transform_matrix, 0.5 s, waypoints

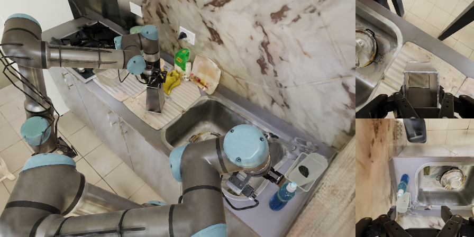R 371 -455 662, 49 -5 -87, 3 100 -4, 87. L 573 234 422, -1 0 -100, -51 86 1, 63. Camera -42 -522 1297, 47 44 -77, 69 -72 0
right matrix: -0.871 0.025 0.490 0.371 0.003 0.999 -0.046 -0.455 -0.491 -0.039 -0.870 0.662; gripper: 0.087
left matrix: -0.863 -0.505 -0.011 0.573 -0.505 0.863 0.003 0.234 0.008 0.008 -1.000 0.422; gripper: 0.063

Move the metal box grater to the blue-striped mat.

right matrix: -0.871 0.025 0.490 0.371 0.003 0.999 -0.047 -0.455 -0.491 -0.039 -0.870 0.662
left matrix: -0.944 -0.329 -0.006 0.586 -0.329 0.944 0.003 0.427 0.005 0.005 -1.000 0.425; gripper: 0.023
